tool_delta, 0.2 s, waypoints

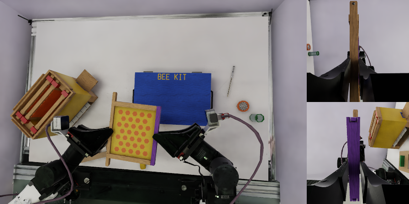R -54 552 -62, -78 -3 62, 3 100 8, 20. L -206 556 -50, 63 -8 77, -4 -100 -7, 14. Camera 896, -13 99 5, 99 13 0

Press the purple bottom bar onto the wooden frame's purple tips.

R497505493500501502480 L502498500501502501486
